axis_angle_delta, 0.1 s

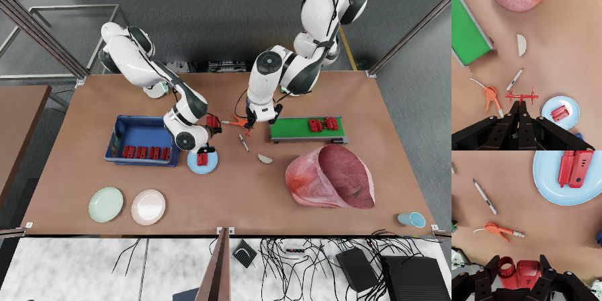R 455 -62 243, -53 15 -84, 4 -98 -20, 66. L 492 132 366, 1 -1 -100, 87 -50 1, 4. Camera 869 24 1056, -34 -1 -94, 0 100 -2

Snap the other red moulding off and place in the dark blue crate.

right position: 0.5 -1.3 -2.5; rotation: 0.43 0.03 0.90 22.2; gripper: 2.6
left position: 3.7 7.6 2.8; rotation: 0.05 0.05 -1.00 10.1; gripper: 0.0
